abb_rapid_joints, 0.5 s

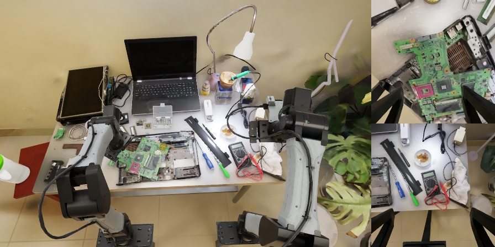R joints -14 76 98 -85 -6 -12, 266 -277 312, 46 -1 -89, -1 -100 0, 98. L joints 5 94 72 -61 -3 -56, 313 265 110, 11 6 -99, 87 -49 7, 75. Camera -84 4 904, 56 -2 -83, -3 -100 0
T_ROB_R: MoveAbsJ [-13.9,75.7,97.8,-85.1,-6.2,-11.7], vmax, fine, tool0;
T_ROB_R: g_MoveTo 98.2;
T_ROB_L: MoveAbsJ [4.8,94.3,71.9,-61.4,-2.9,-55.6], vmax, fine, tool0;
T_ROB_L: g_MoveTo 75.1;

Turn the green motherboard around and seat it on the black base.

T_ROB_L: MoveAbsJ [5.0,98.2,71.4,-59.0,-2.2,-63.5], vmax, fine, tool0;
T_ROB_L: g_MoveTo 74.0;
